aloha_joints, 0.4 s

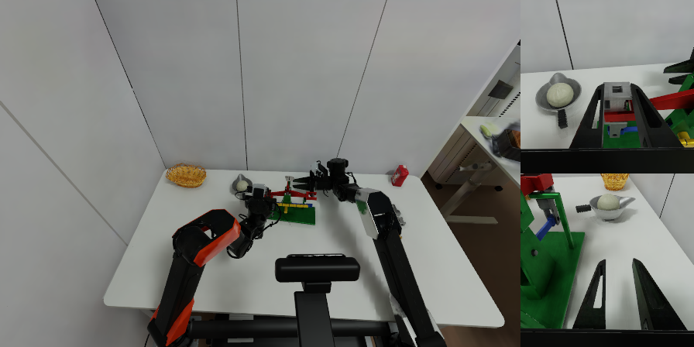R joints 16 154 -114 -16 68 -22, 518 -34 66, 8 98 -16, 100 -9 -1, 23. L joints -42 120 -43 -71 33 -5, 422 95 132, 99 -10 -8, -10 -99 0, 26. Camera -125 74 773, 70 4 -71, 5 -100 -1
[-0.727, 2.099, -0.752, -1.240, 0.571, -0.083, 0.29, 0.287, 2.689, -1.983, -0.283, 1.186, -0.381, 0.26]

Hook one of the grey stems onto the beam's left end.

[-0.729, 2.098, -0.757, -1.230, 0.582, -0.085, 0.52, 0.269, 2.648, -1.913, -0.284, 1.176, -0.400, 0.29]
